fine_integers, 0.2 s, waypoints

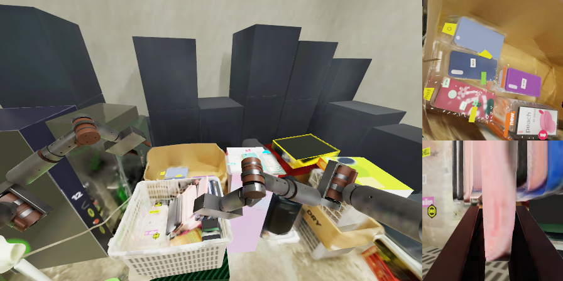R 497 23 898, 35 47 -81, 13 -88 -46, 9. L 769 351 1022, 60 -27 -75, 25 -83 50, 72. Base. Camera 147 -1 1416, 87 0 -49, 0 -100 0
49742,2287,89801,-26002,-553,-5114,943,76870,35143,102213,25369,5596,7894,7160,0,0,0

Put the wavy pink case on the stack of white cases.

49784,1667,90810,-26001,-563,-5112,222,76876,35135,102222,25363,5595,7903,7161,0,0,-3
